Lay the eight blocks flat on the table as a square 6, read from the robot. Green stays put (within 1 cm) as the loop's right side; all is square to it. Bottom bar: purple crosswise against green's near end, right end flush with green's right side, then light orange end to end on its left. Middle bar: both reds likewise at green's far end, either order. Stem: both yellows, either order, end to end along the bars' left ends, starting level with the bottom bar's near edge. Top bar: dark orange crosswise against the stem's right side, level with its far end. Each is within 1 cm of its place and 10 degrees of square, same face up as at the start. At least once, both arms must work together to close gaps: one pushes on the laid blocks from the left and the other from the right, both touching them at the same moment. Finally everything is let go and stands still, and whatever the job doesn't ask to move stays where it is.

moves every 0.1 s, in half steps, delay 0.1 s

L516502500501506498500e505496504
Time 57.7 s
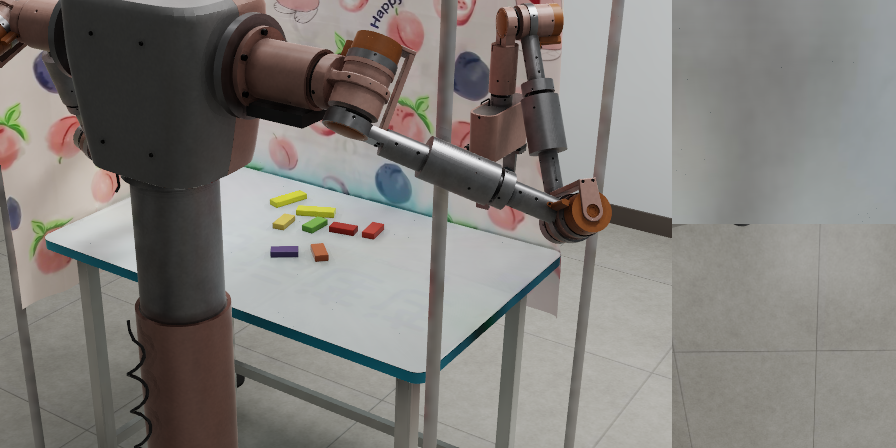C525 R568677662501600499558500582079e589668619 L410716826501600498583498444078e370693780

L561504504501522496500e517486515
L619508504502544492500e534472528
L670512493503562488500e550458539
L698516476503572488500e561446544
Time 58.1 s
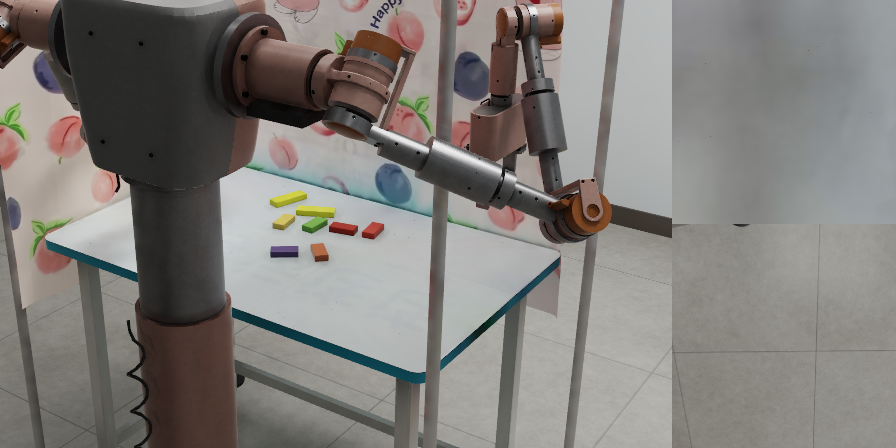C525 R568677662501600499558500582079e589668619 L433718826508600498563494423078e376689785

L704522459503576488500e568434548
L693530448505574491500e570426546
L666538446505568495500e569422542
L632542458507558498500e565420535
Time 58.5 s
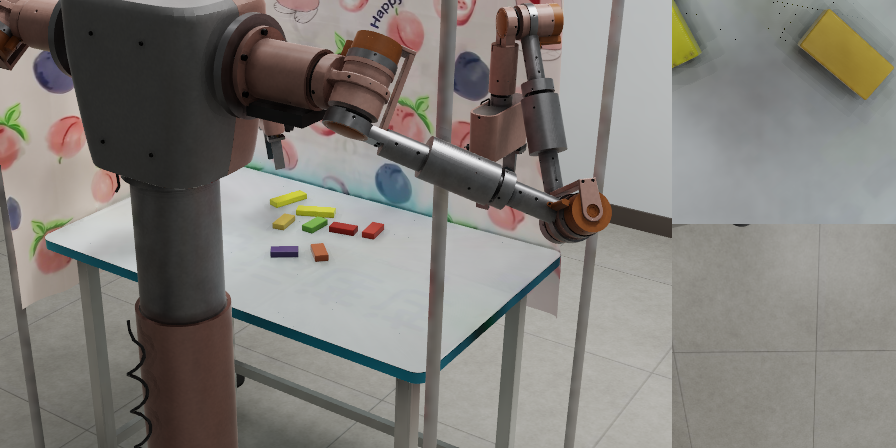C525 R568677662501600499558500582079e589668619 L477725814515599494509492401078e390674794

L598542477511546499500e557424528
L568538496512534501500e546434521
L543528510510524501500e536448514
L523514513508514500500e521468508
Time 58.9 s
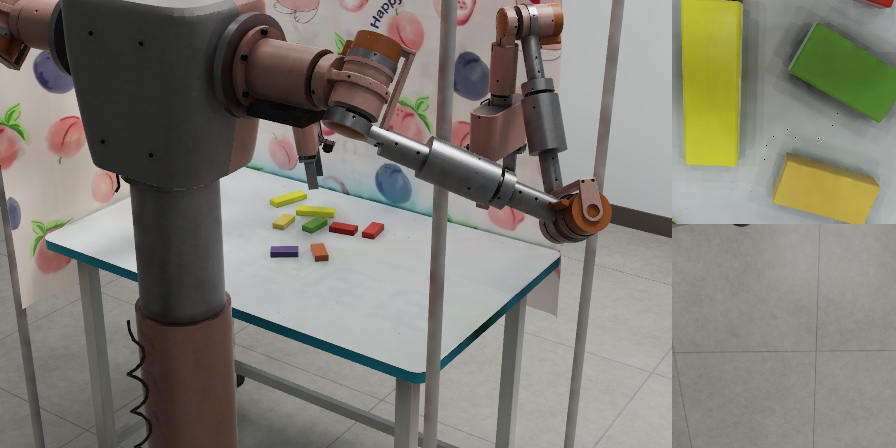C525 R568677662501600499558500582079e589668619 L490732812515599496487498401078e398664798

L506504510504504501500e509486505
L498500506
L497500503
L497500503
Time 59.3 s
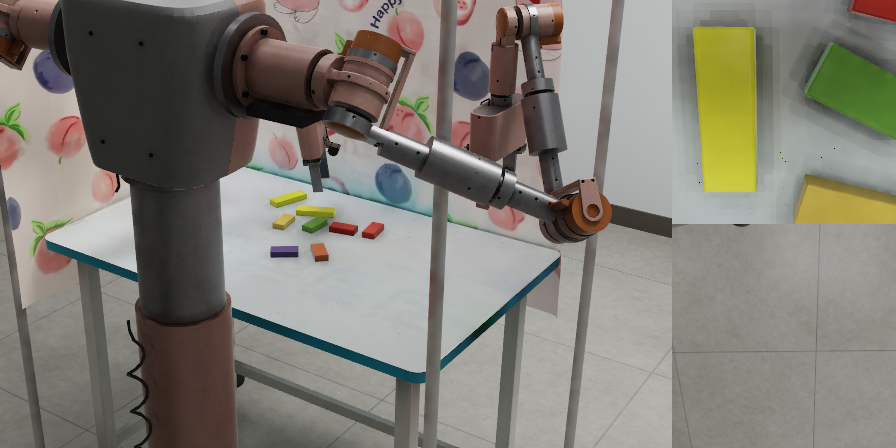C525 R568677662501600499558500582079e589668619 L491733813515599497486499401078e400661798

L497500503
L497498503
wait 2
L495510509500502500489
L492518514500502500489
L491520516500500500484
L491520516500500500486e500520485
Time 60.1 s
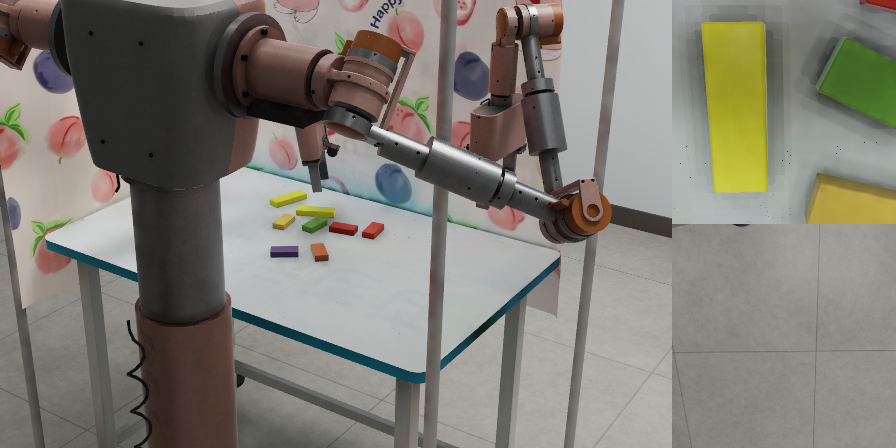C525 R568677662501600499558500582079e589668619 L490735815515599497484500401062e399662798

L491522516500500500483e501522482
L490524512499498502487
L492522512499500502494
L492522514
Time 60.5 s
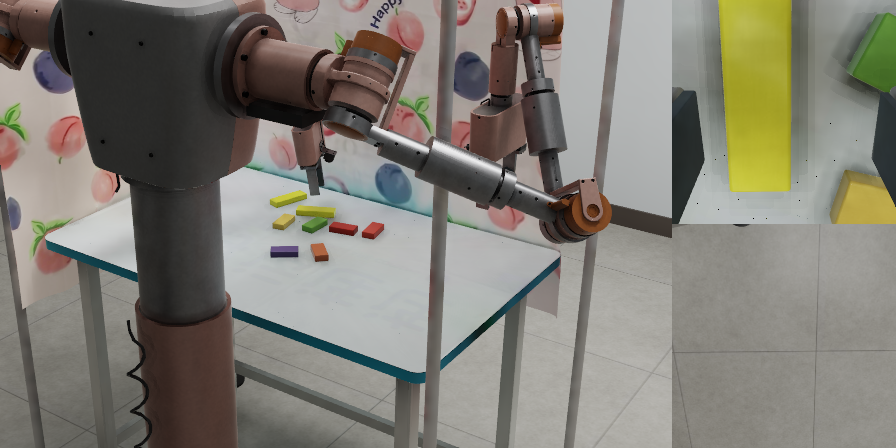C525 R568677662501600499558500582079e589668619 L488740818514599497483500401046e399664796

L492524512
L493524510
L493526510
L495526509
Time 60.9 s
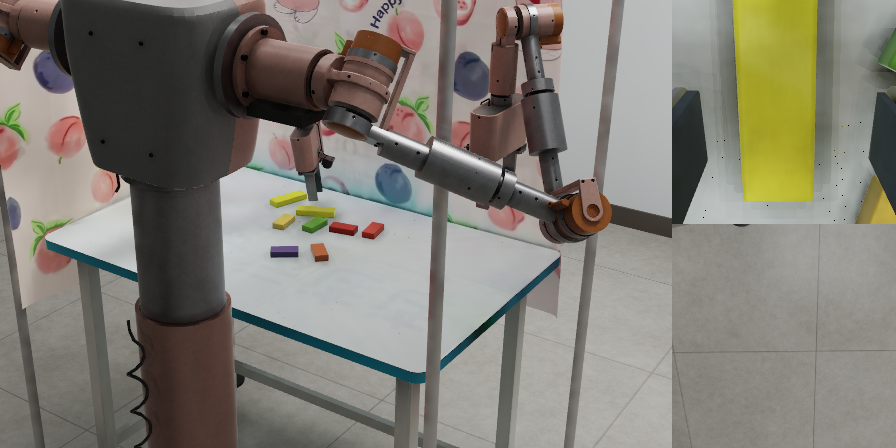C525 R568677662501600499558500582078e589668619 L487744821514599497483500401045e399665796

L496526507
L497526503
L498526501e504512487
L500526500
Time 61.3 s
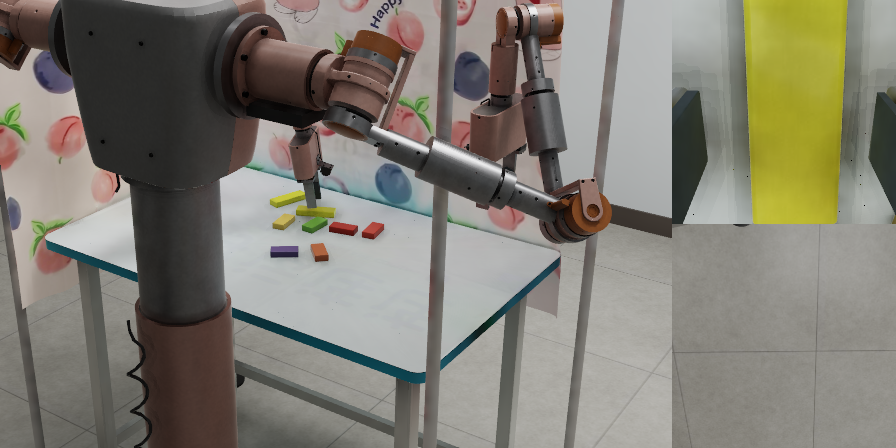C525 R568677662501600499558500582079e589668619 L486750822514599497483500401045e400666794

L501522498
L500518500
L500512500
L500508500
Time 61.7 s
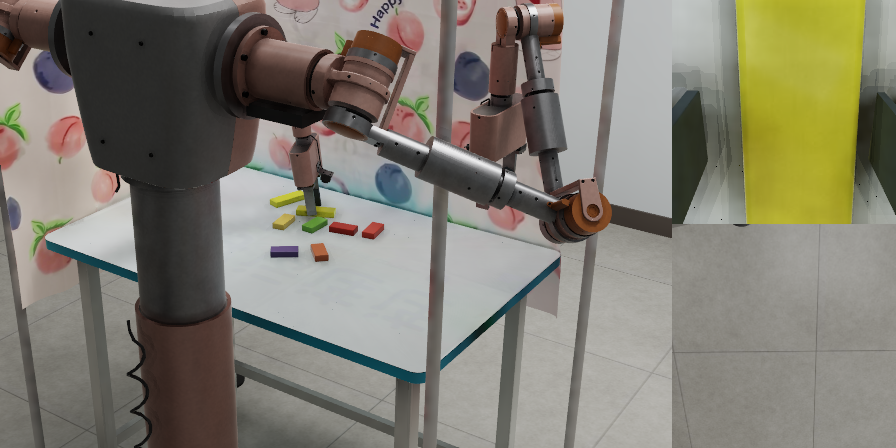C525 R568677662501600499558500582079e589668619 L487753822514599497484500401045e401667793

L500504500500502500478
L500500500500500500478
L500500500500500500492
L500500500500500500494
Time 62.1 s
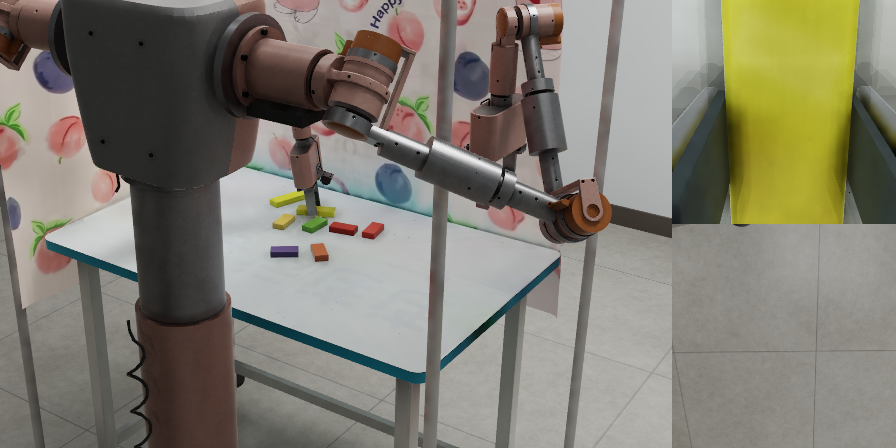C525 R568677662501600499558500582079e589668619 L486754822514599497483500401030e401667793

L500500500500500500494
L500498500500500500494
L500488500500500500504
L500478500
L502466501
L499462502
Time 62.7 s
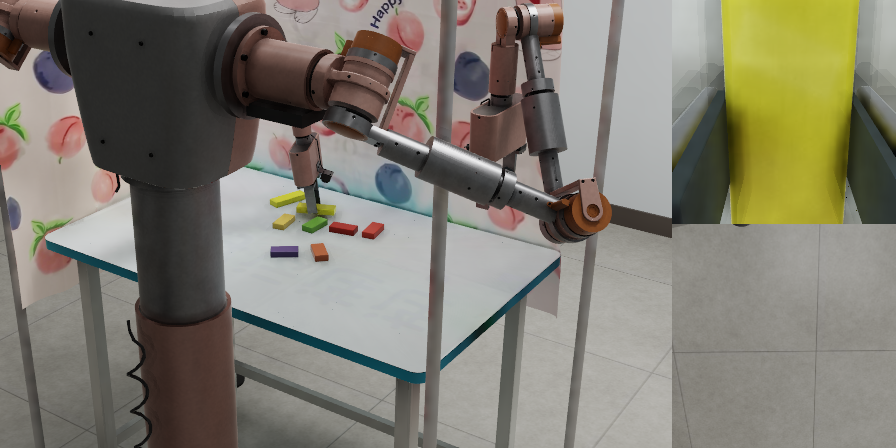C525 R568677662501600499558500582079e589668619 L486750821513599497483500401030e399668794

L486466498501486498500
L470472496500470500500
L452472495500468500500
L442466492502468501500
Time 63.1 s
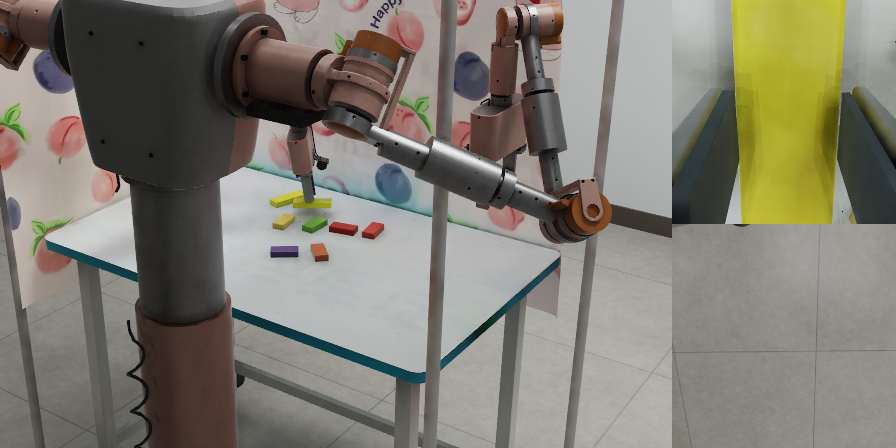C525 R568677662501600499558500582079e589668619 L482743820514599499501499400025e392670796

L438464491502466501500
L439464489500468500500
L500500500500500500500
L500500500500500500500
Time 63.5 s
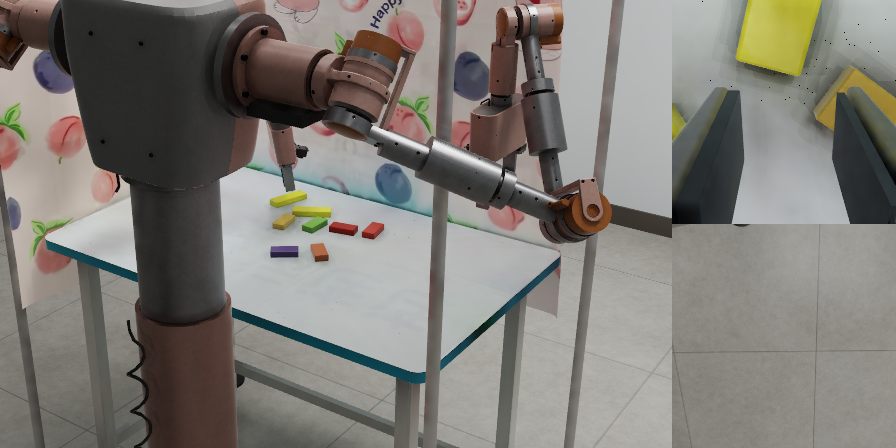C525 R568677662501600499558500582079e589668619 L473739820514599502516500401025e383675798

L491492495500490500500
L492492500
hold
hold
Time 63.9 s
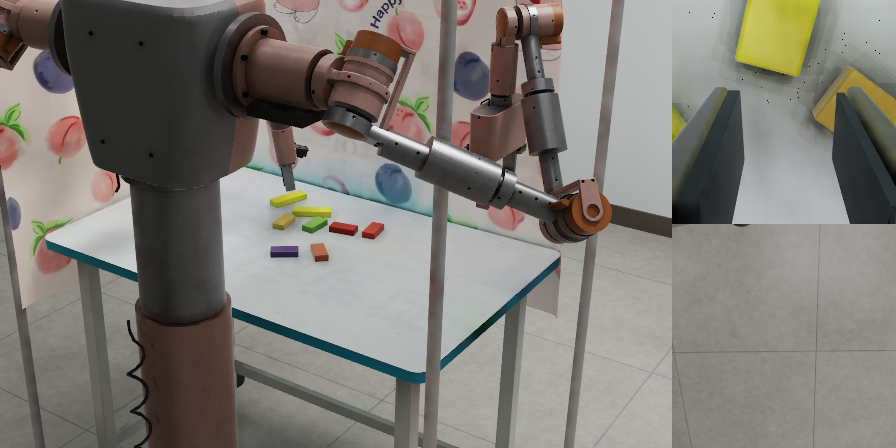C525 R568677662501600499558500582079e589668619 L472737819514599502520499402024e383675798

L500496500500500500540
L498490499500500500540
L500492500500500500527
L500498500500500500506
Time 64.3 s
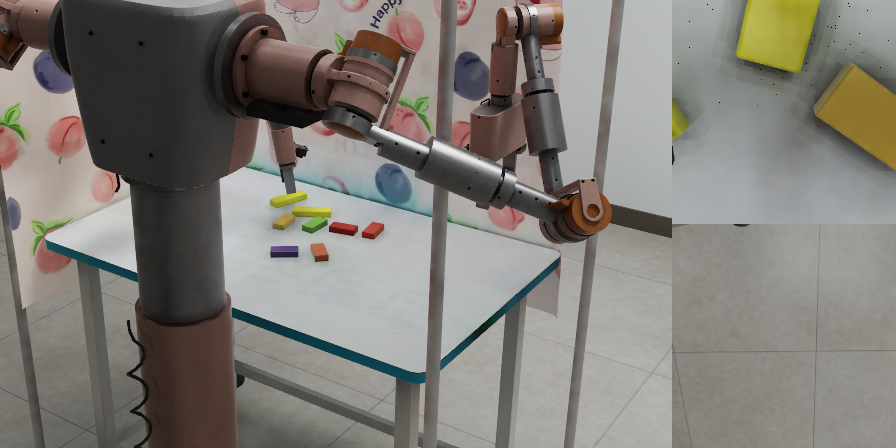C525 R568677662501600499558500582079e589668619 L472737819514599502520500402069e383675798

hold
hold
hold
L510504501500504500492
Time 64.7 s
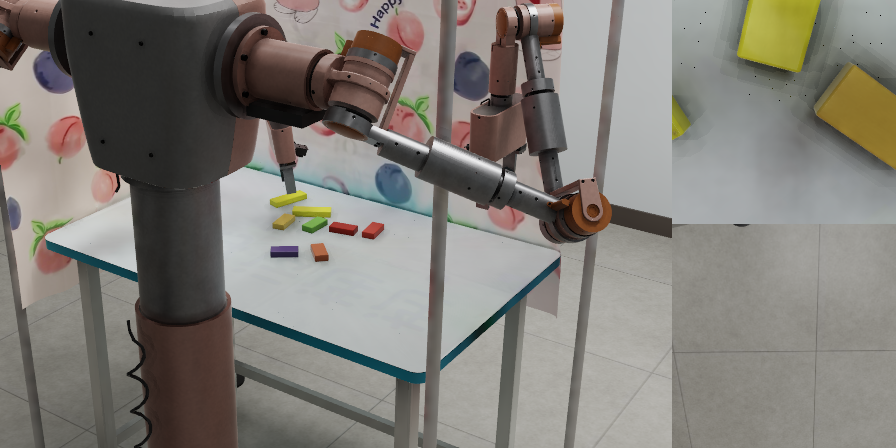C525 R568677662501600499558500582078e589668619 L472737819514599502520500402068e384674798

L520510501500508500492
L524514503500510500487
L524514503500510500489
L524514503500510500487
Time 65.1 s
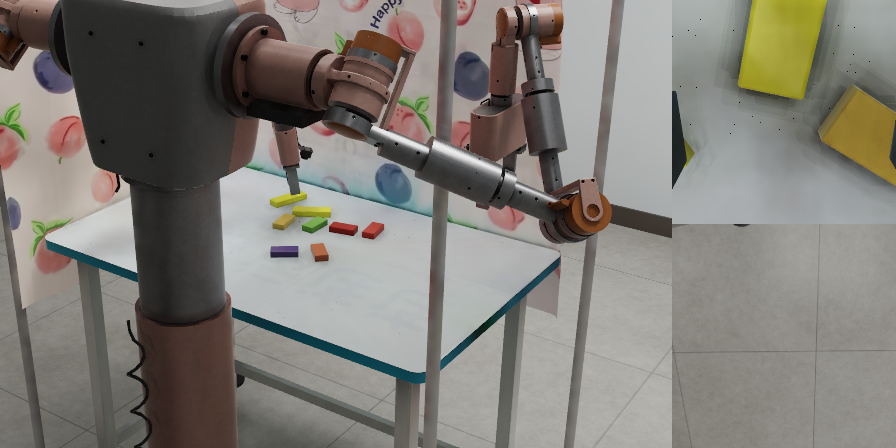C525 R568677662501600499558500582079e589668619 L476739820514599502514500401055e387673797

L525514501500510500490
L523516500500510500500
L522516502500510500500
L522518502500510500500
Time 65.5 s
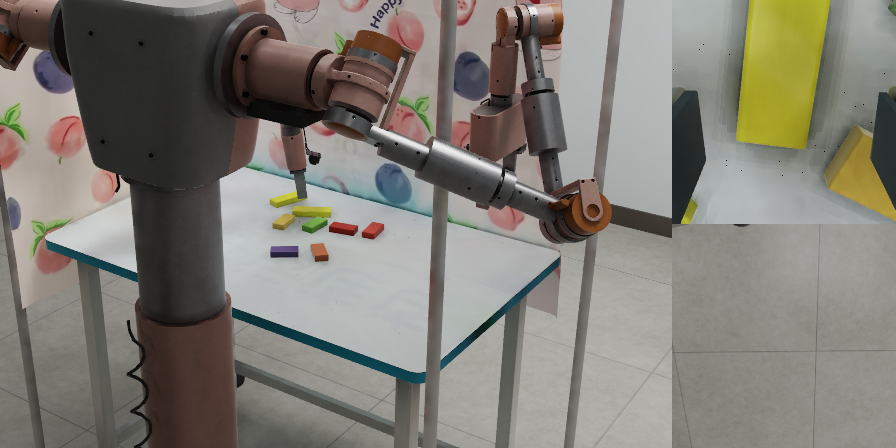C525 R568677662501600499558500582079e589668619 L481743820514599501505500400046e392671796

L522518502498510499500
L518518501498510499500
L518520501500510500500
L515524500500510500500
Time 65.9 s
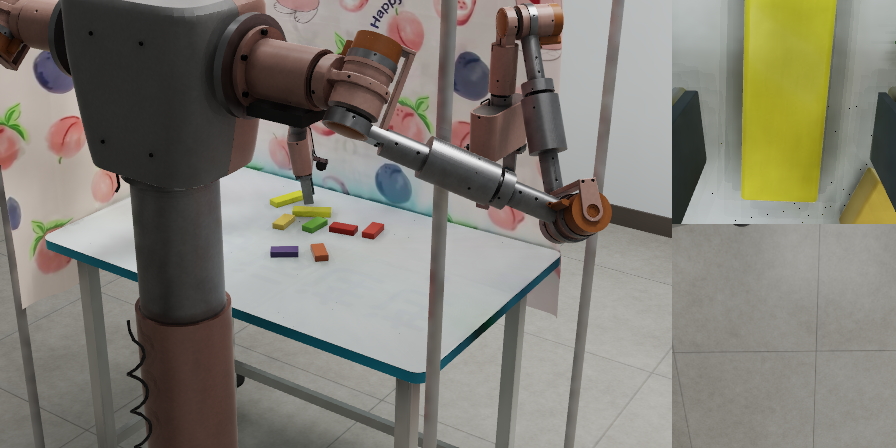C525 R568677662501600499558500582079e589668619 L485746821514599499498499400046e396669795

L511526499500510500500
L504524501
L502524501
L500522500
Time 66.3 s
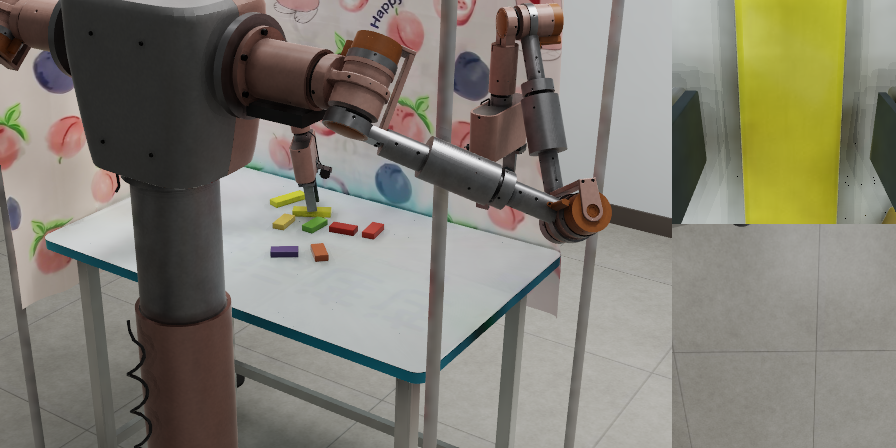C525 R568677662501600499558500582079e589668619 L486751821515599499494500400046e399669793

L501518498
L500512500
L500508500
L500504500500500500477
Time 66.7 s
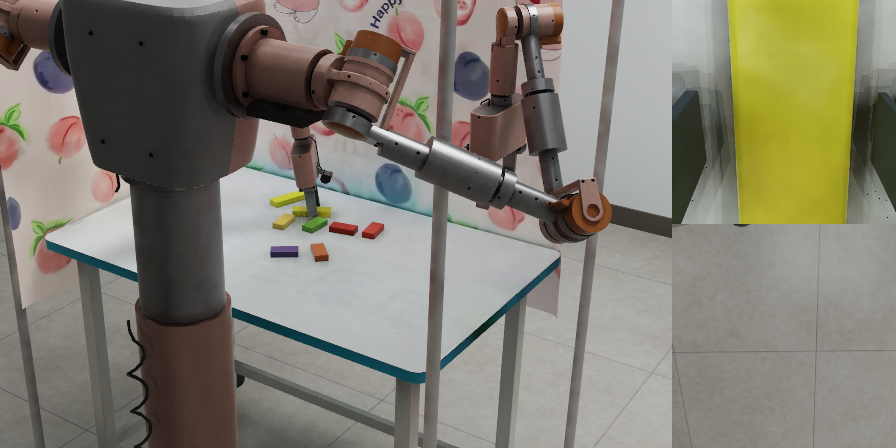C525 R568677662501600499558500582079e589668619 L486753821515599498494499400039e399669793

L500502500500500500477
L500500500500500500492
L500500500500500500494
L500500500500500500494
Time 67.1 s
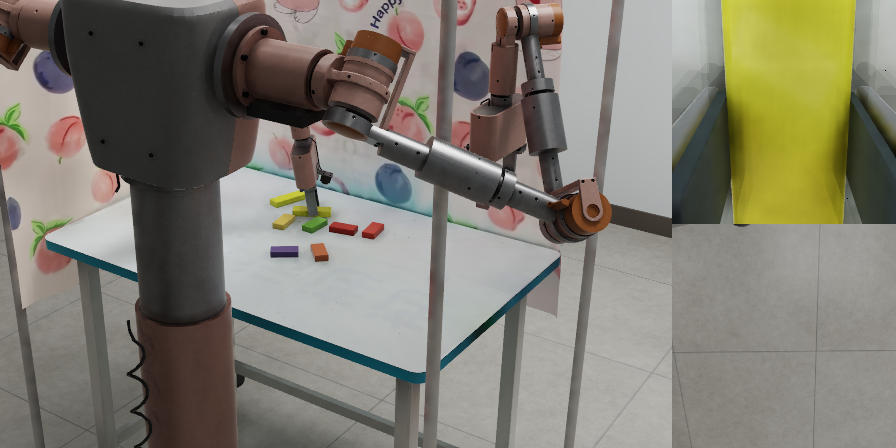C525 R568677662501600499558500582079e589668619 L486753821515599498494499400030e399669793

L500500500500500500494
L500490500500500500504
L500478500
L500466500
L500462500
L481462501500484500500
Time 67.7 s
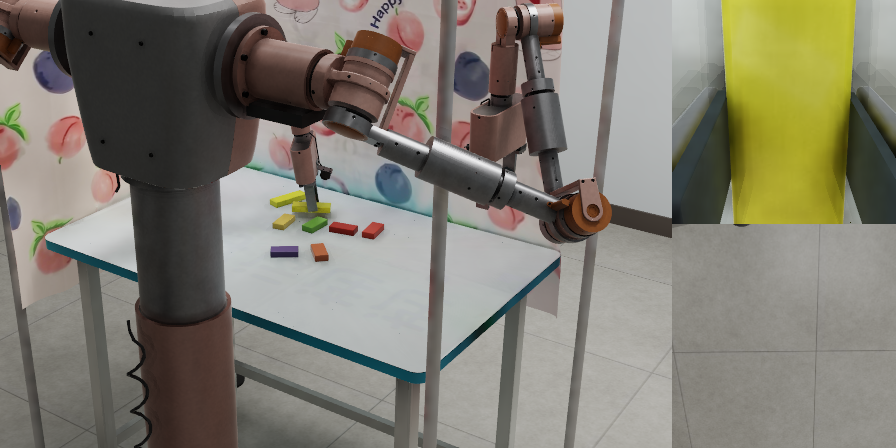C525 R568677662501600499558500582079e589668619 L486747820514599499496499400030e395670794

L461466500500468500500
L436462499502464501500
L422456497502464501500
L432462498500464500500
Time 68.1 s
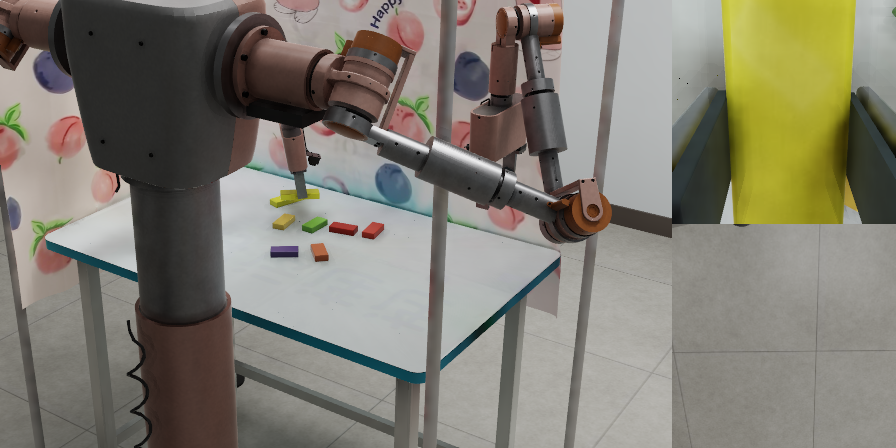C525 R568677662501600499558500582079e589668619 L475740820514599502520499402030e388673796

L448470500500462500500
L473484499500480500500
L492494500
hold
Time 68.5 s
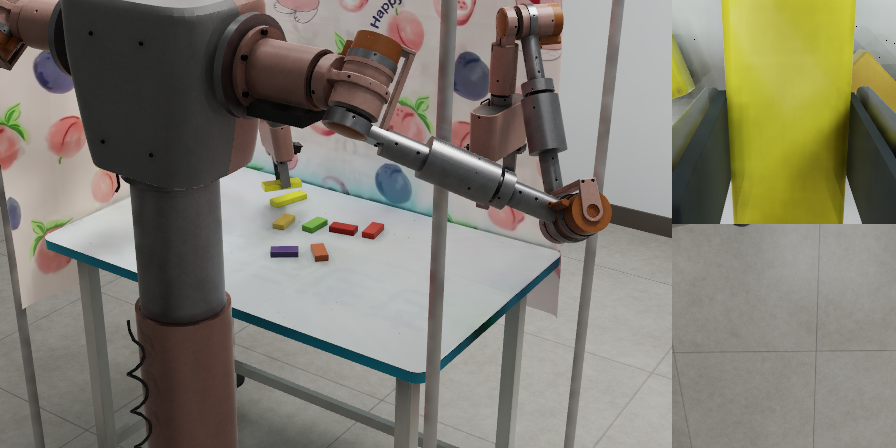C525 R568677662501600499558500582079e589668619 L469736819513599504535499406030e380677797

hold
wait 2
L492508498500488500500
L485516496500476500500
L481520493500474500500
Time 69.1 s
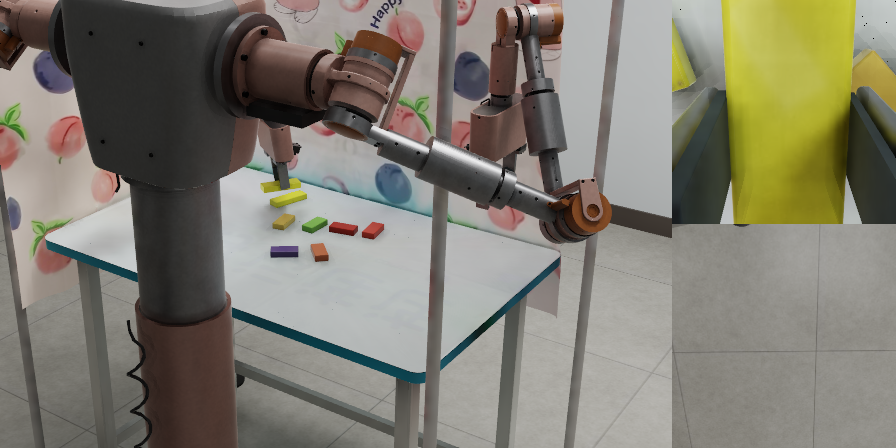C525 R568677662501600499558500582079e589668619 L467737819513599505544499410030e379678796

L481518493500476500500
L483520495500476500500
L483520495500474500500
L483520493500474500500
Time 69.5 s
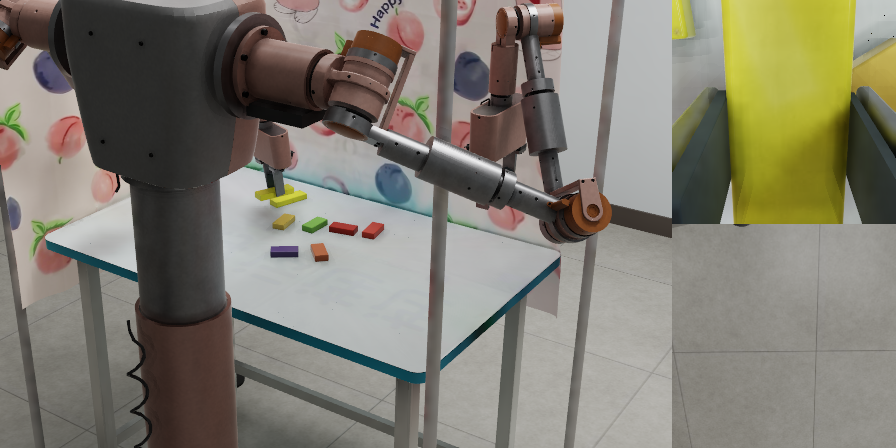C525 R568677662501600499558500582079e589668619 L463742818511599508562499422030e377683792

L485522494500474500500
L487524496500474500500
L487524496500476500500
L491526495500476500500
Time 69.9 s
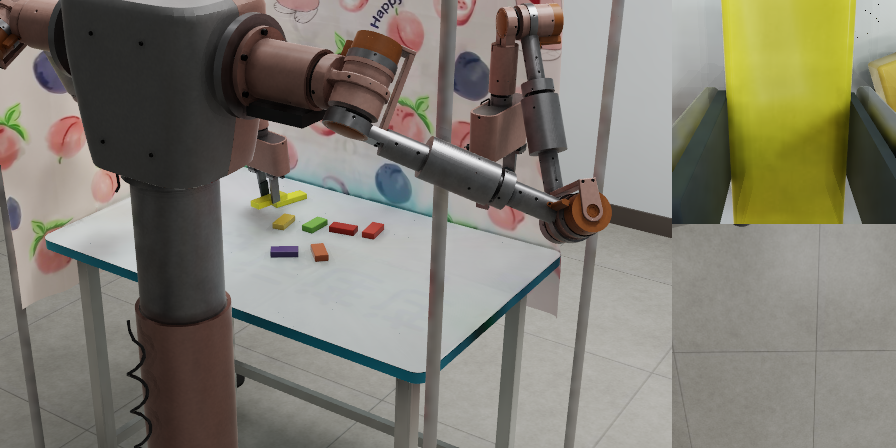C525 R568677662501600499558500582079e589668619 L460746818510599510576499435030e375687789

L495526496500474500500
L499524498500486500500
L499526498
L502522501
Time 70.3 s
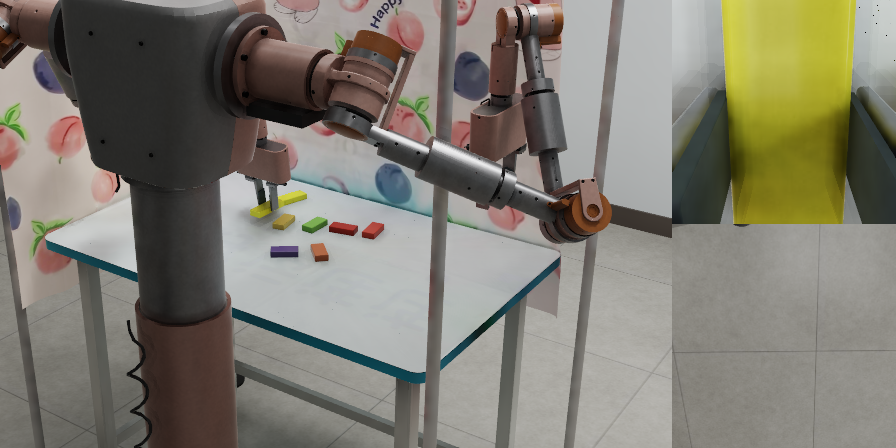C525 R568677662501600499558500582079e589668619 L460751817509599511582499442030e375689786

L503518503
L503512503
L501508502
L500502500500500500514
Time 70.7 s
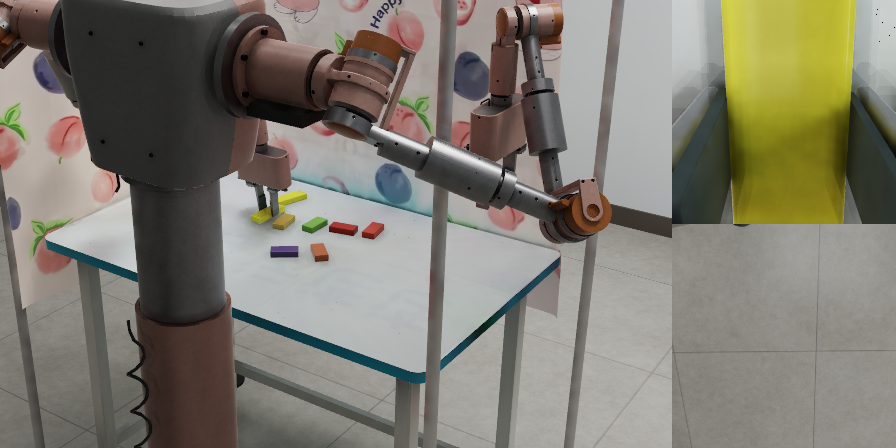C525 R568677662501600499558500582079e589668619 L460753818509599511582499442034e376689786

L500500500500500500511
hold
hold
hold
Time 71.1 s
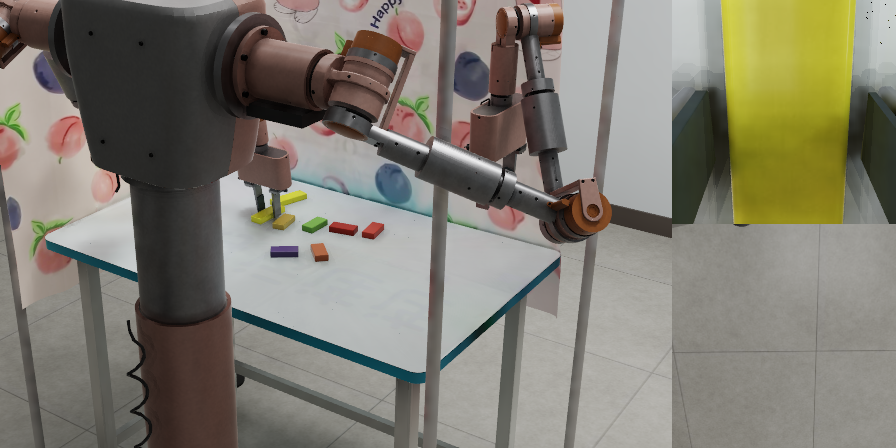C525 R568677662501600499558500582079e589668619 L460753818509599511582499442041e376689786

hold
L500490500
L500478500
L500466500
L502460501
L517458484493488504500
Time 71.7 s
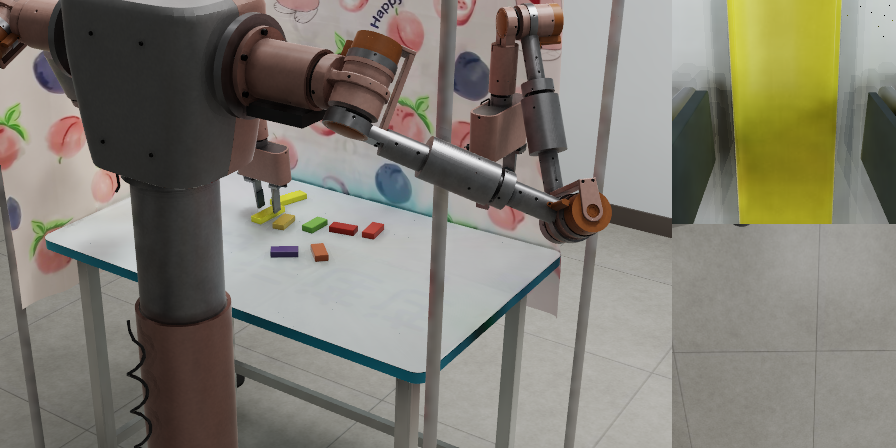C525 R568677662501600499558500582079e589668619 L460748817508599511581500442041e378688786

L529460469487476509500
L537462463483474508500
L535466462483476508500
L522480479490486506500e533476507
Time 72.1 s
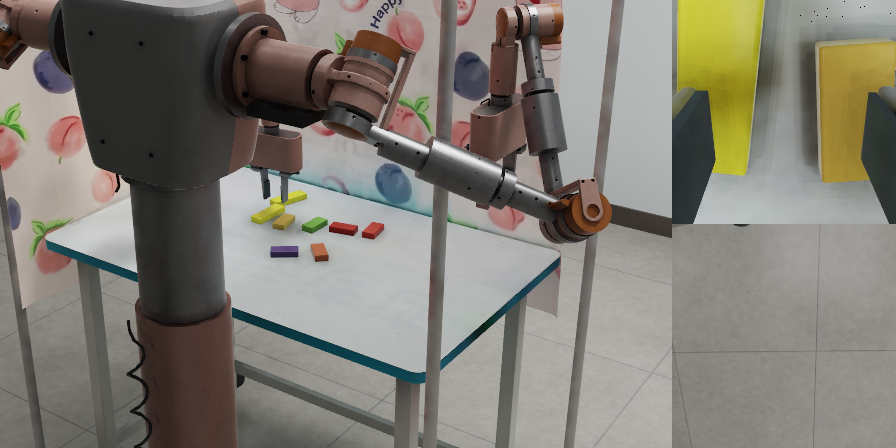C525 R568677662501600499558500582079e589668619 L466741811501600501591500458041e387684786

L510492492e507486512
hold
hold
hold
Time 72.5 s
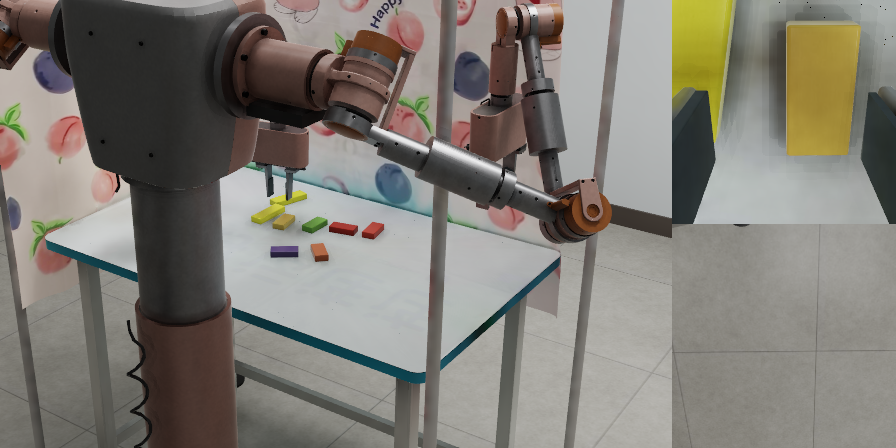C525 R568677662501600499558500582078e589668619 L467740810500600500591500460041e390682786

hold
L504510495
L505520489
L506524487
L506524485e495500505
L505526489e493498509
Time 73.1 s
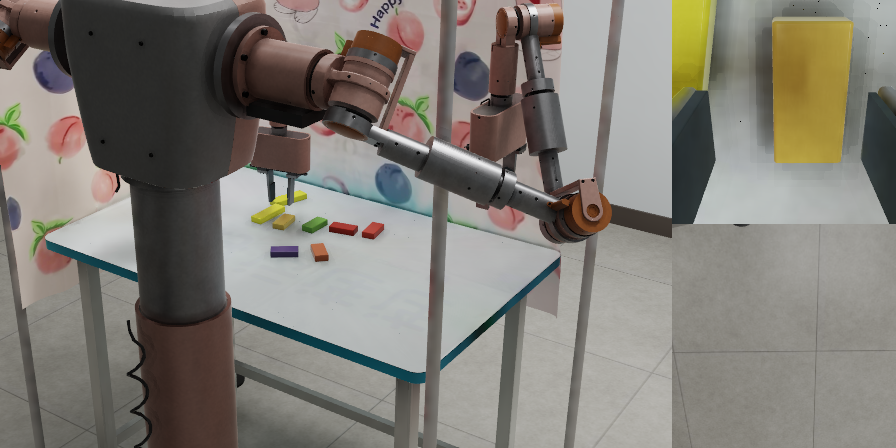C525 R568677662501600499558500582079e589668619 L469744807501600499592499460041e390682786

L502526492
L504526495
L504528495
L501528496e492498508
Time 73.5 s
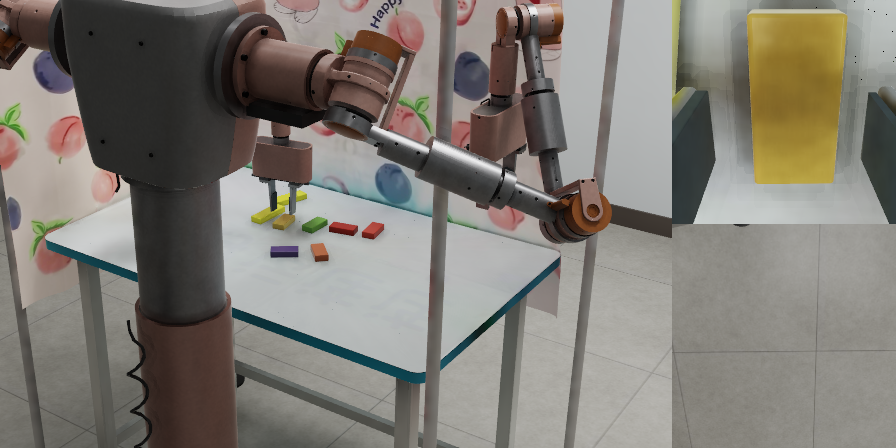C525 R568677662501600499558500582079e589668619 L469749807500600499592500460041e390682786

L499526498e491496510
L498522501
L499516502
L500512500
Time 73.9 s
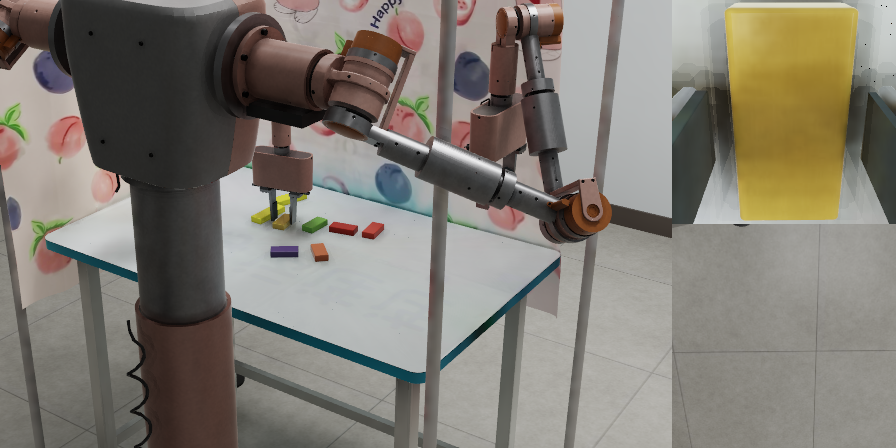C525 R568677662501600499558500582078e589668619 L469754806500600499592500460041e389682786

L500508500
L500504500501500498482
L500502500501500498482
L501500498500500500493
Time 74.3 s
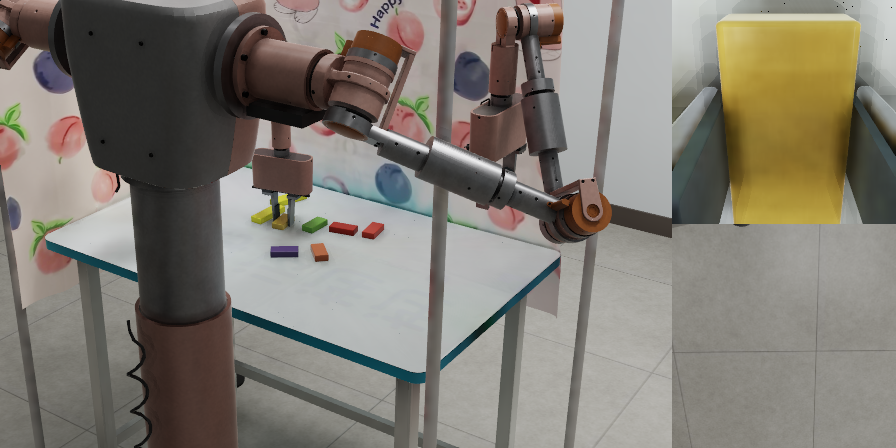C525 R568677662501600499558500582078e589668619 L469754806501600499592499460029e389683786

L500500500500500500494
L500500500500500500494
L500500500500500500494
L500488500500500500504
L500478500
L500468500
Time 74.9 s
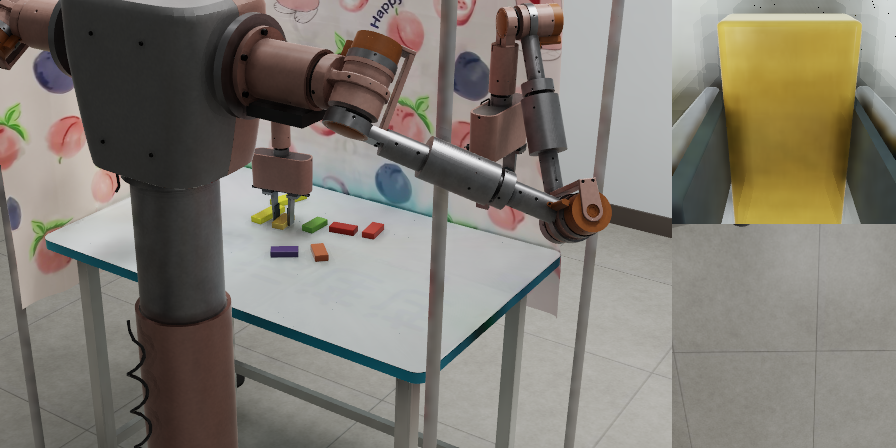C525 R568677662501600499558500582078e589668619 L469753806501600500592499460029e389682787

L500460500e499486518
L501472498500516500500e497484520
L500488500500532500500
L498496499500536500500
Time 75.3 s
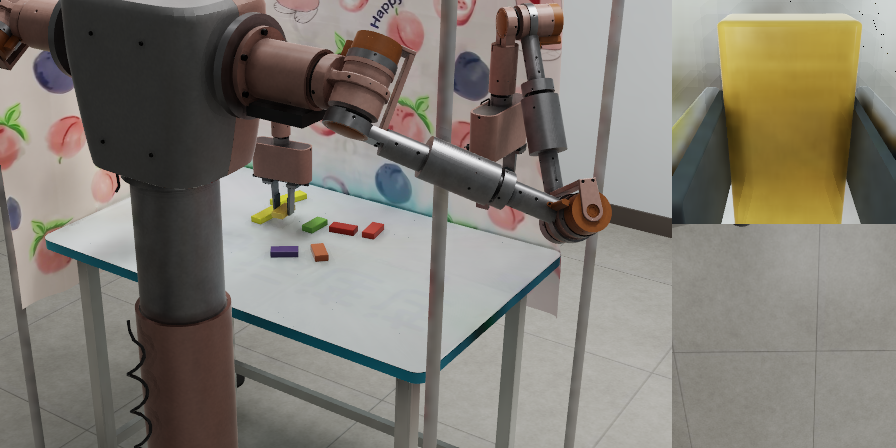C525 R568677662501600499558500582078e589668619 L469747806501600499586499449029e388680790

L497496497500536500500
L495498496500534500500
L497496497500534500500
L497496497500534500500e499504498
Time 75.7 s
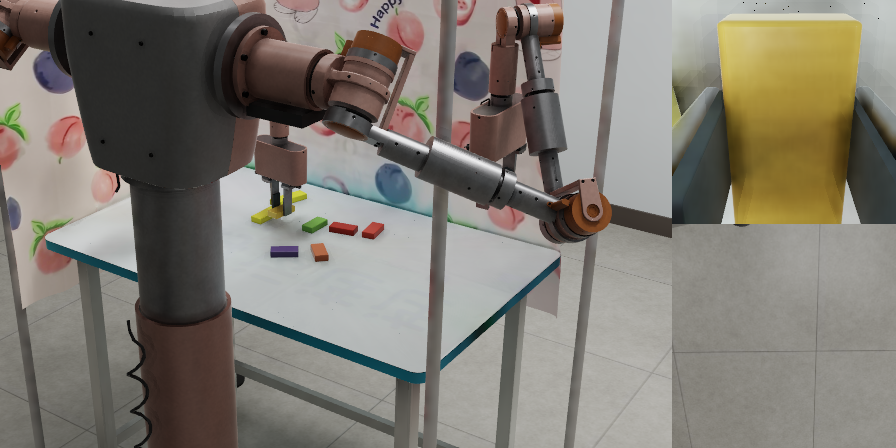C525 R568677662501600499558500582078e589668619 L468747805500600499567499426029e387679792

L499496496500534500500e500506494
L499496496500534500500
L497496495500536500500
L495498495500536500500
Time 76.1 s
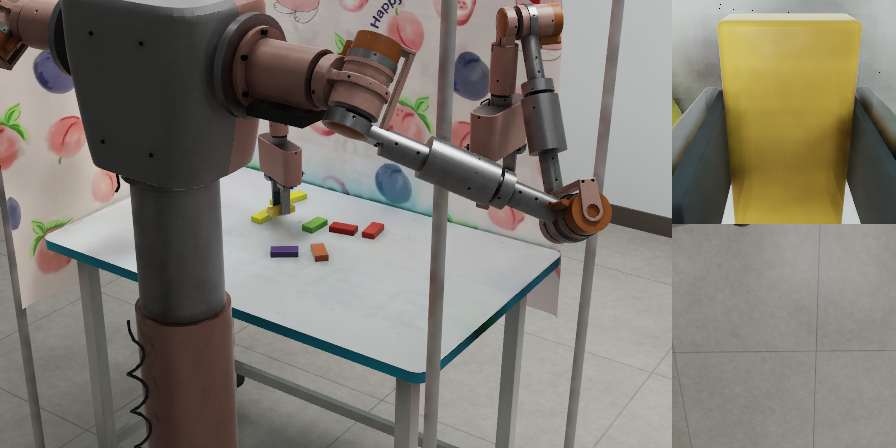C525 R568677662501600499558500582078e589668619 L468746804500600499548499412029e387679792

L497496497500534500500e497506495
L497496497500534500500e501510490
L500496494500534500500
L498496493500534500500
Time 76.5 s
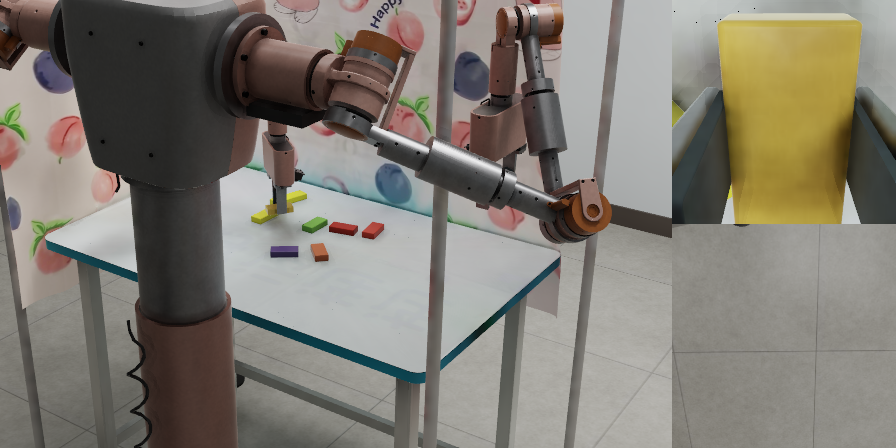C525 R568677662501600499558500582078e589668619 L467745804501600500523500403029e386679792

L497496495500536500500
L497496497500536500500e498508493
L497496497500534500500e499512489
L499498496500532500500
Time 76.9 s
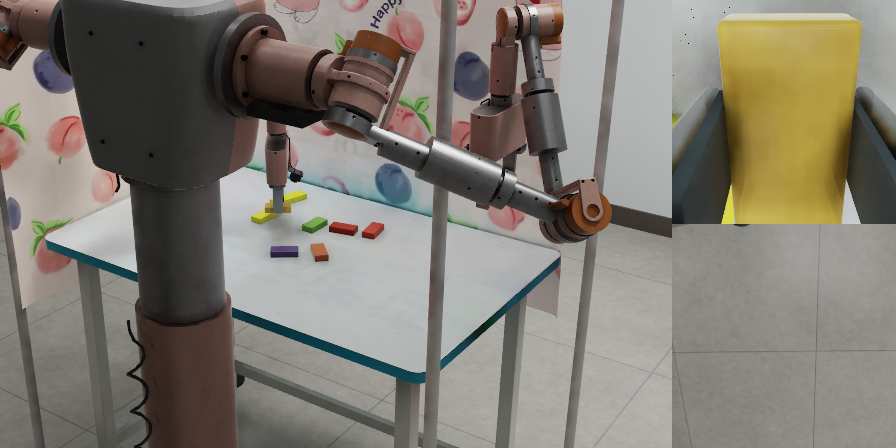C525 R568677662501600499558500582078e589668619 L467744803500600500496500400029e385678793

L499498496500534500500
L499498498500520500500
Le500506492
Le503508490
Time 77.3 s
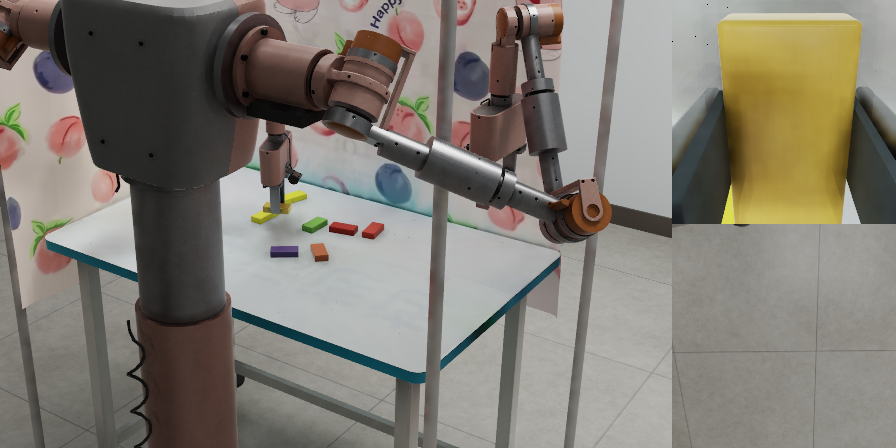C525 R568677662501600499558500582078e589668619 L466744803500600500481500402029e385679793

hold
hold
hold
L500508500500516500500
L500514500500534500500
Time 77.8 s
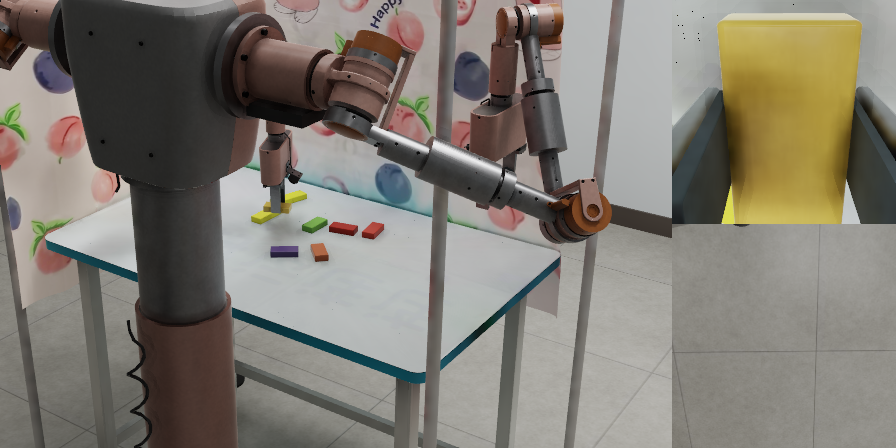C525 R568677662501600499558500582078e589668619 L467744803501600500476500403029e385679792

L500518500500538500500
L498518501500536500500e499512487
L498518501500536500500e500516484
L499520498498536499500
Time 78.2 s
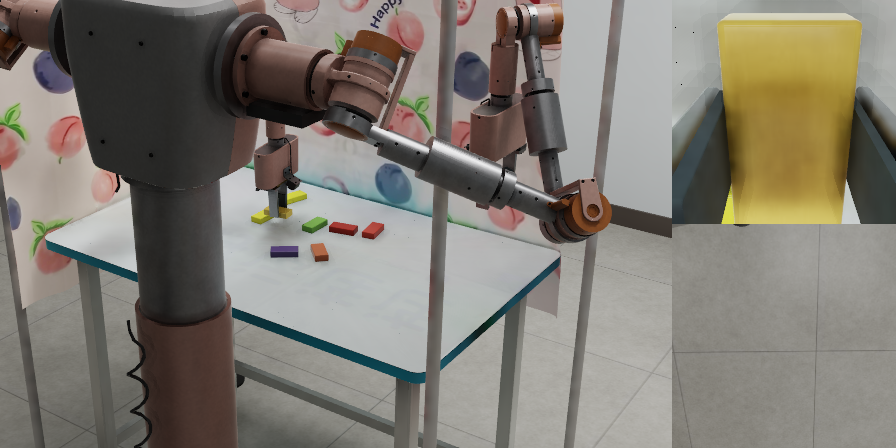C525 R568677662501600499558500582078e589668619 L466748803501600500446500416029e385680792

L498522499500520500500
L500524500
L498520501e503520476
L493518504e501522475
